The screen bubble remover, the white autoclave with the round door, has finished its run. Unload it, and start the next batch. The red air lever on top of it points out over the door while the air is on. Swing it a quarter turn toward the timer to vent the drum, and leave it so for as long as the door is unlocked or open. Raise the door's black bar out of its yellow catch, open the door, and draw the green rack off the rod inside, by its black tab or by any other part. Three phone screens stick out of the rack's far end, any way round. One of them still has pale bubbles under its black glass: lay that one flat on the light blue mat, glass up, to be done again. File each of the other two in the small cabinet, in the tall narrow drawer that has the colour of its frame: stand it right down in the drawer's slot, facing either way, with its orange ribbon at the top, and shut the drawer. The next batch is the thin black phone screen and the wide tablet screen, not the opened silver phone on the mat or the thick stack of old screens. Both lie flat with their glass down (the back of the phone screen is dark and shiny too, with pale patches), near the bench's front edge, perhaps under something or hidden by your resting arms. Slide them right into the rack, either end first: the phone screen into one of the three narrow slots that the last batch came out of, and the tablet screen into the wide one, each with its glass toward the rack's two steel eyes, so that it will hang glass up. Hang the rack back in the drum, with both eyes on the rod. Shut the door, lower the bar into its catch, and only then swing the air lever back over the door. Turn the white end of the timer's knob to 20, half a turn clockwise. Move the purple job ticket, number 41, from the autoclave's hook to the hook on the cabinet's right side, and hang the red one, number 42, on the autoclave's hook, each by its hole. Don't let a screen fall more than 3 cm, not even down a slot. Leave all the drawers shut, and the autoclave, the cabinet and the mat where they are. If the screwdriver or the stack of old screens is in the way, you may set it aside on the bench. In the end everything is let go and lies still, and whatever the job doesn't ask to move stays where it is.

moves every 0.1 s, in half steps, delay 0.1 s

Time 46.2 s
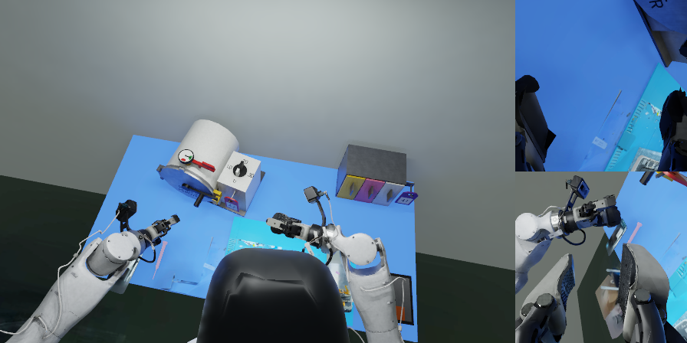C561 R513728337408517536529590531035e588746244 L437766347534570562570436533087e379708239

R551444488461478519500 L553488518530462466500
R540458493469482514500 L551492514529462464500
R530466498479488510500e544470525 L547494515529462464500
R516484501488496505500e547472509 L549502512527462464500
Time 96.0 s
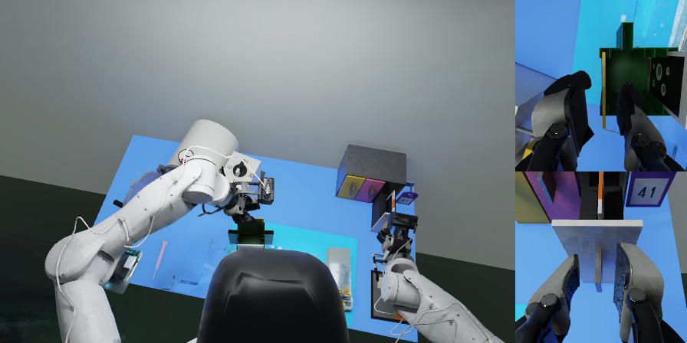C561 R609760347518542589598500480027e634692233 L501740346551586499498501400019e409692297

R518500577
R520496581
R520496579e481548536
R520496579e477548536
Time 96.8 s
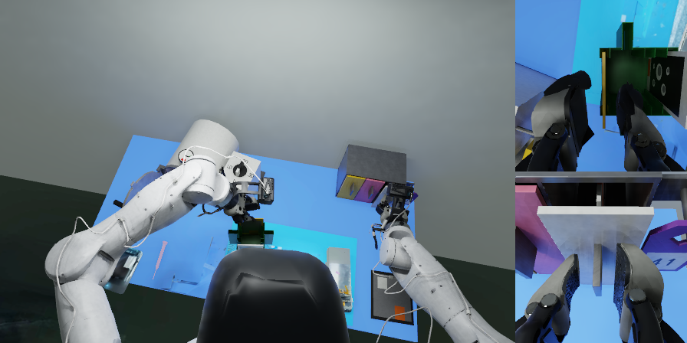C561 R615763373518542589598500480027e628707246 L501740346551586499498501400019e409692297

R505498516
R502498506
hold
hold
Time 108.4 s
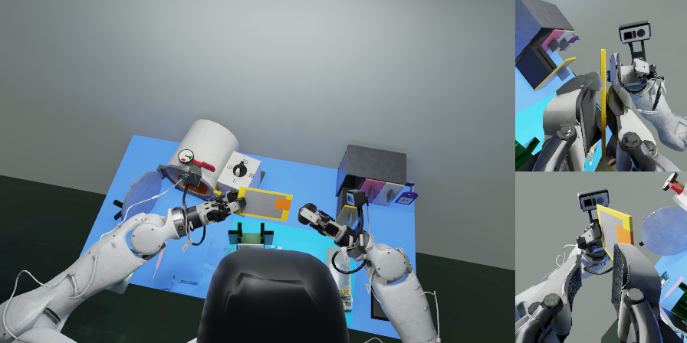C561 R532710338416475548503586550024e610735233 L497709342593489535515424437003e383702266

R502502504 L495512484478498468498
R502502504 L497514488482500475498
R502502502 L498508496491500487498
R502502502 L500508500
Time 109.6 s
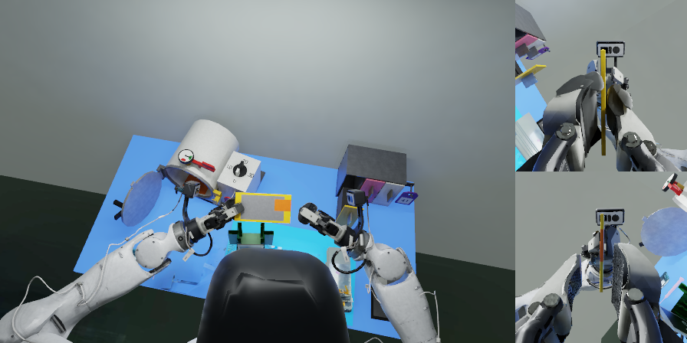C561 R532711339417475549504586550024e609736234 L496711340588474539497414449003e384707263

R458502503
R460496501
R464494499
R464494499
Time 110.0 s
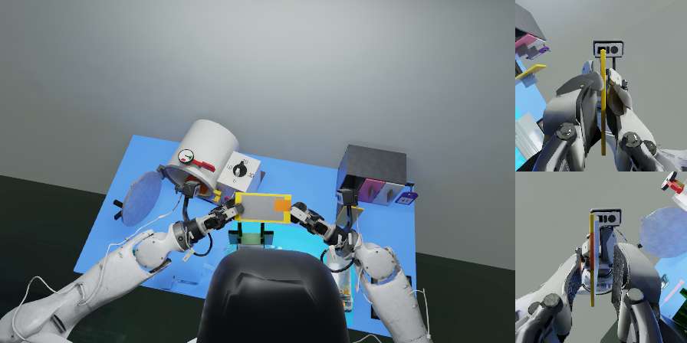C561 R524711339417475549504587550024e606738236 L496711340588474539497414449003e384707263

R478496500
R492496497
hold
hold
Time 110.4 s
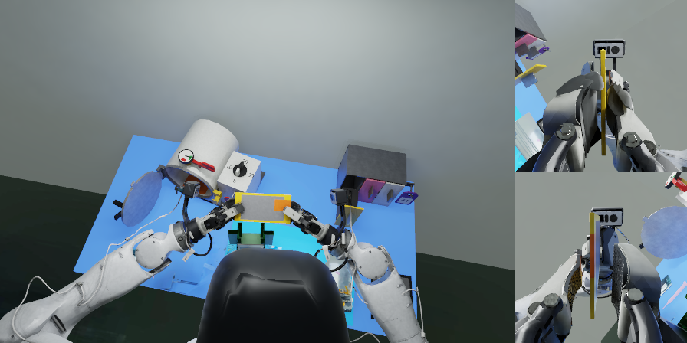C561 R522711339417475549504587550024e605739237 L496711340588474539497414449003e384707263

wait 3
R500498500500500500492
R500498500500500500492
R500500500500500500487
R500500502500500500489
R500500502500500500491
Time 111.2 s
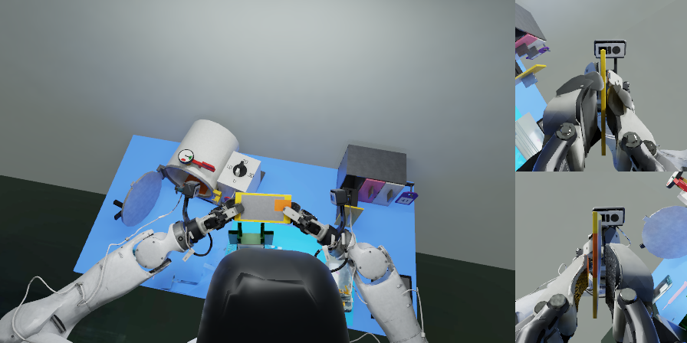C561 R522711339416475549503586550006e605739237 L496711340588474539497414449003e384707263

R500500500500500500494
hold
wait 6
L500500500500500500518
L500500500500500500518
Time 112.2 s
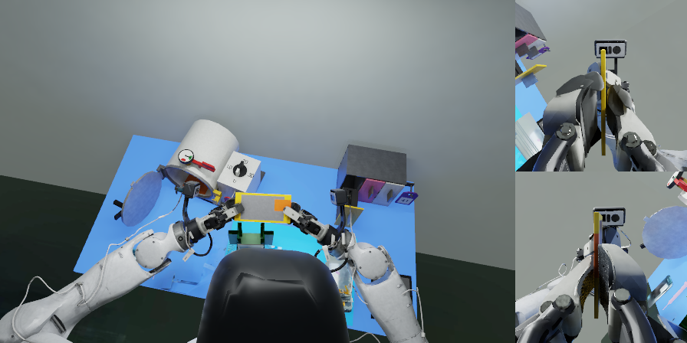C561 R522711339416475549503586550003e605739237 L496711340588474539497414449006e384707263

L500500500500500500514
hold
hold
hold
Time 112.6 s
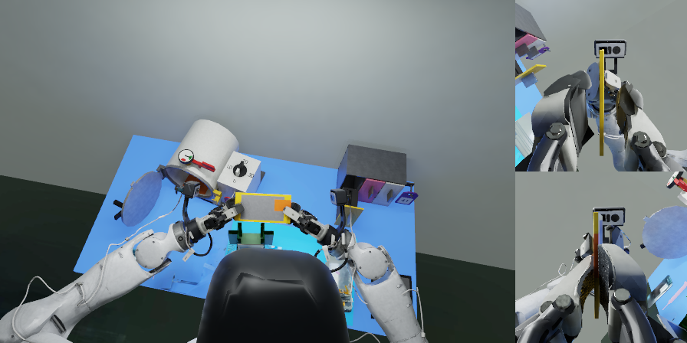C561 R522711339416475549503586550003e606738237 L496711340588474539497414449019e384707263

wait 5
R513496509495504488498 L472500500
R527494516492508477498 L446500502
R550480524491514461498 L427504493522496498500
R565482533486518451498 L426506481544494495500
R571466533488518447498 L440524474552490496500
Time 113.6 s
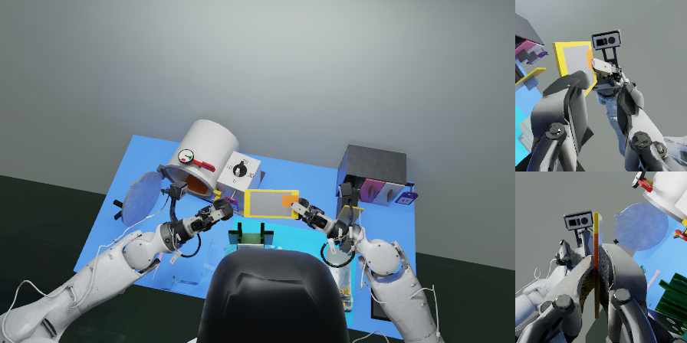C561 R529711344418497557525588541003e612732239 L486710337588468536495421439020e381705260

R577468536486518445498 L452526471556486498500
R583468540484518445498 L468522472542488501500
R585472542482518445498 L472518480528488502500
R588480546482520445498 L475514482526488502500e509530465
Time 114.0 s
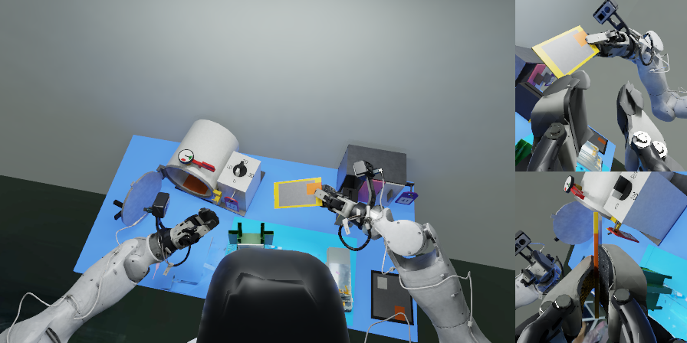C561 R545708351433537564563575522003e622717248 L478715332585456528501447415020e382711254

R590486548480520447498e507426572 L476516480528488504500e509528465
R588496548480518447498 L466526470539482509500
R584500548480520447498 L455536459547474515500
R579508544478520445498 L447544456547470519500
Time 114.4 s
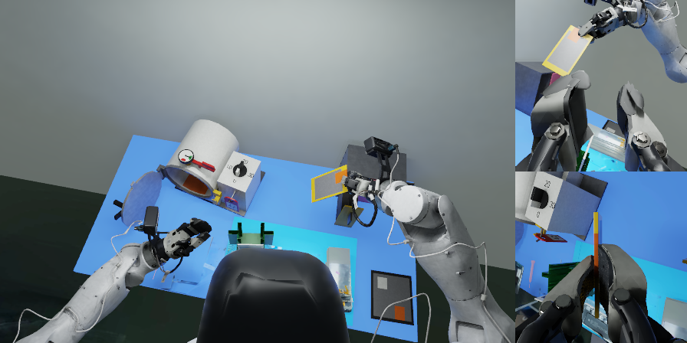C561 R564709360464569563589546501003e624702262 L473719326585454525513472405020e383715246

R575510543478520447498 L444548452546468521500e475468454
R569524541480518449498 L442552450542468527500e465448460
R565536537480518451498e472434550 L446560444539470533500
R536566519488510471498e486470523 L440560446537468533500
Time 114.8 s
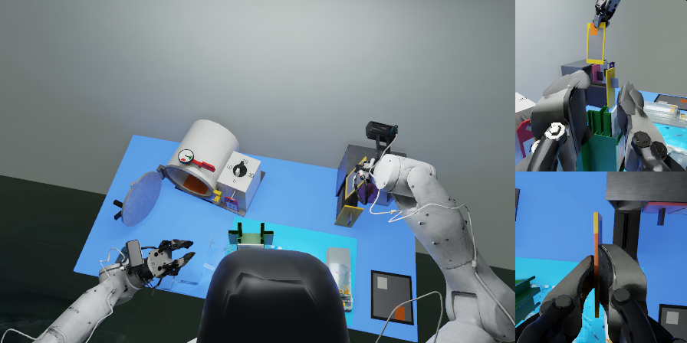C561 R581716369505585552598505481003e620690273 L460730316587461531539514409020e379709235

R515582507497504488498 L438562446537468535500
R504584498 L434566449533470540500
R500572494 L432570451531470540500
R498538496 L427574455529472544500
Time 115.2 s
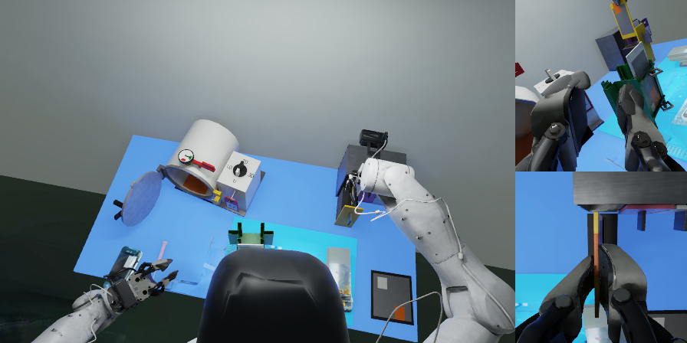C561 R583729371511586551598500479003e619689275 L448741307587473542550545426020e375700228

R498512496 L421578458525472546500
Re504482500 L413582462524474550500
Re504478500 L409588465522474553500e500480474
R502498502 L400592475518478553500e502490478
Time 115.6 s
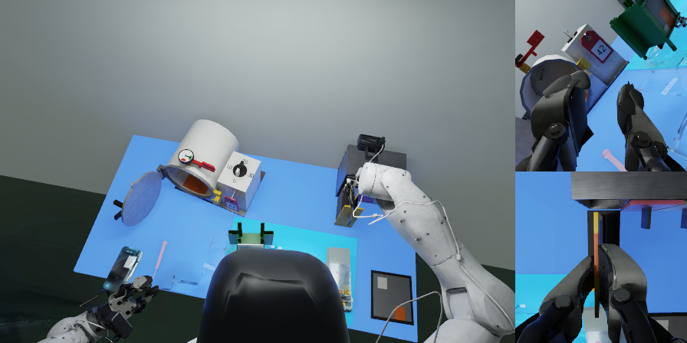C561 R583733370510586550598500479003e619690274 L431756300583492555542575448020e373692224

L395592484514482553500
L391590494508488556500
L392588498506492552500
L396580508504496548500e508526495
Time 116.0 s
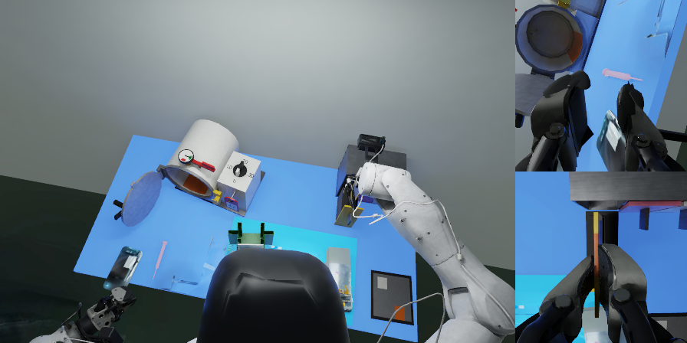C561 R583732370511586550598500480003e619689274 L410774297575517564515590460020e374692222

Re502484500 L401574515501498544500e510532497
Re502482500 L421552518500498532500
R506496500 L441538516500498524500
R504498500 L473520508499500512500
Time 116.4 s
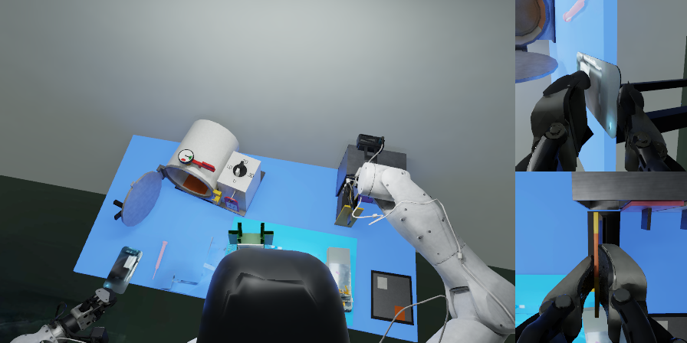C561 R582732370511586550598500480003e619687274 L393787299567536565490591460020e375696222

L490506503
hold
hold
hold
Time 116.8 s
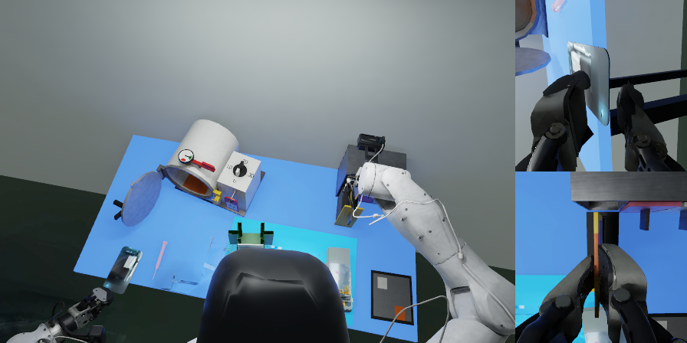C561 R583732370511586550598500480003e620687274 L390789300565538565487591460020e375697223

hold
R502510498
R502522496498500500498
R500530494
R500530498
R500538498
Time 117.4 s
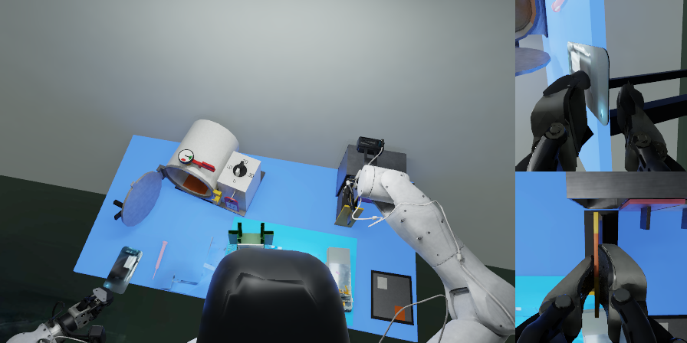C561 R583737370511586550598500480003e620689274 L390789300565538565487591460020e375697223

R500544498
R500556498
R500564498
R500568498
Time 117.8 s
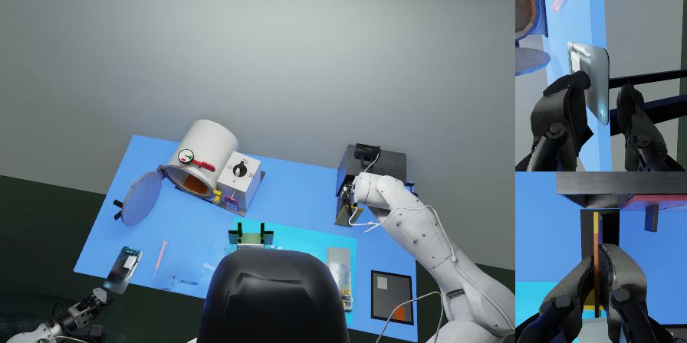C561 R583745370511586550598499480003e620692273 L390789300565538565487591460020e375697223

R498564498
R498546498
R498532498
R500514500
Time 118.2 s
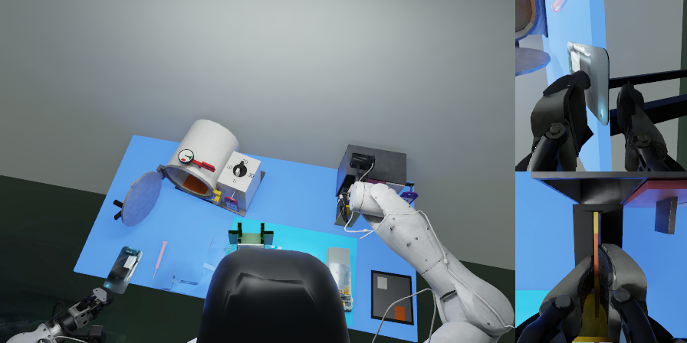C561 R583756370511586550598499480003e619697273 L390789300565538565487591460020e375697223

R498504500
hold
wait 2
R500500500500500500518
R500500500498500500518
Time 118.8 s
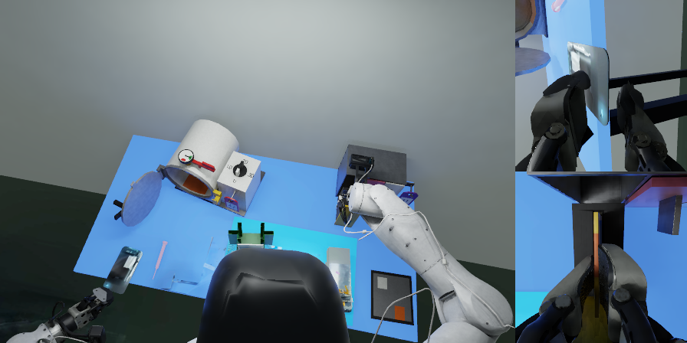C561 R583757370511586550598499480004e619697273 L390789300565538565487591460020e375697223

R500500500498500500514
hold
hold
hold
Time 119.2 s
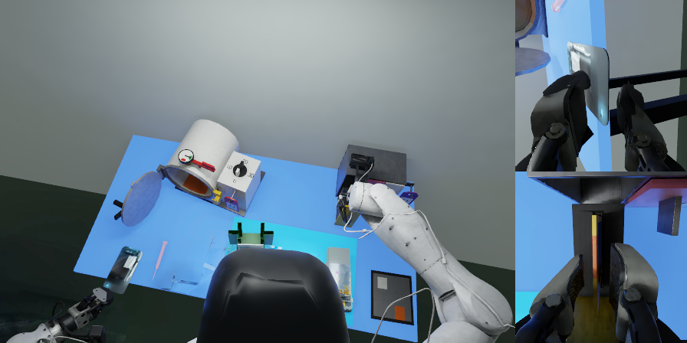C561 R583757370511587549598499480020e619697272 L390789300565538565487591460020e375697223

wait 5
R500476500500500500508
R500452500500500500508
R494438472516500497506
R488442441530500494500
R481470429528498496500
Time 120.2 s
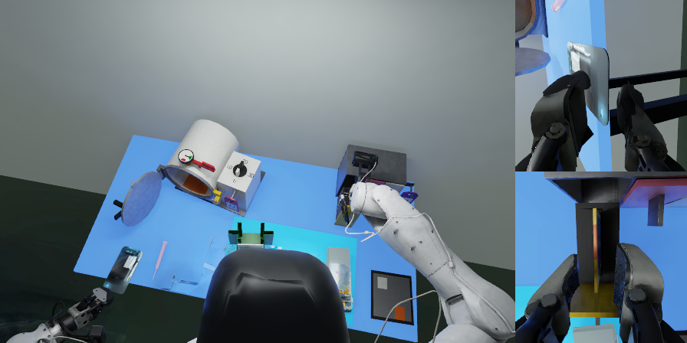C561 R583748366513583555598499478028e621696269 L390789300565538565487591460020e375697223

R481492435526498496500
R483502437524500496500
R483508427524502498500e481624405
R490546441534500496500e478610385
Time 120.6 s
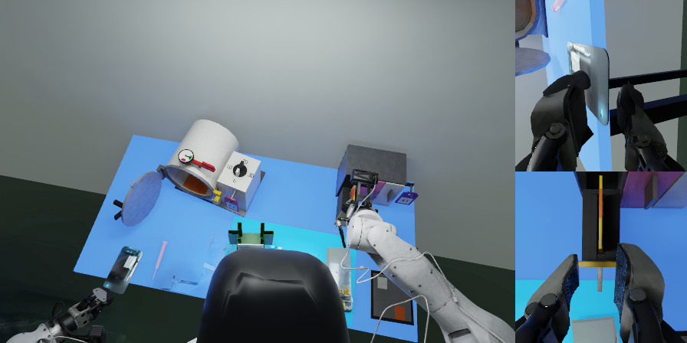C561 R580744356516570570598498480028e623709255 L390789300565538565487591460020e375697223

R491582461542500495500
R497606482536500493500
R500604502530500494500
R513568535516502497500e435568467
